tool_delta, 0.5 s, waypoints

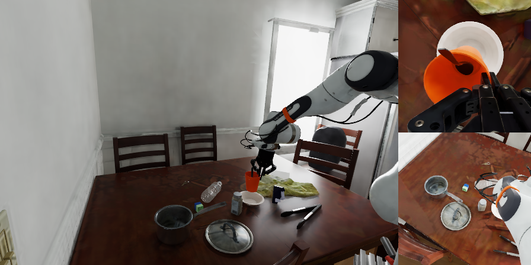R 329 448 964, -11 99 8, 93 13 -35, 6. Camera 601, 1 22 98, 100 -3 0

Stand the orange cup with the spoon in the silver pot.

R346382446500496499494
